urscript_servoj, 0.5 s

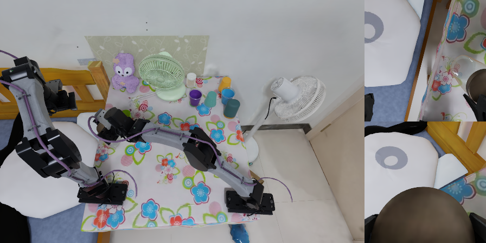R joints 69 147 129 -16 0 0, 249 338 135, 30 78 -55, 93 -36 0, 76. L joints 34 86 94 -85 3 13, 245 462 265, 22 8 -97, 35 -94 0, 89. Camera -175 -13 909, 53 1 -85, 6 -100 3
servoj([1.2034, 2.5634, 2.2462, -0.2710, 0.0031, 0.0003]) # right
rq_move(38) # right
servoj([0.5896, 1.4974, 1.6356, -1.4854, 0.0598, 0.2277]) # left
rq_move(2) # left

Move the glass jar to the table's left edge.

servoj([1.2082, 2.4982, 2.1656, -0.2570, 0.0095, -0.0006]) # right
rq_move(0) # right
rq_move(1) # left
